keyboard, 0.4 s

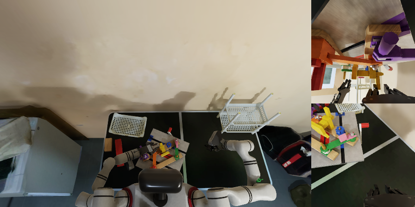R 355 1177 355, -32 90 30, 53 -9 84, 21. L 5 1161 336, 85 35 41, -44 1 90, 20. Camera 1329, 0 87 50, 100 0 0

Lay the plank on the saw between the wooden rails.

L> a4 r2 s1 x1
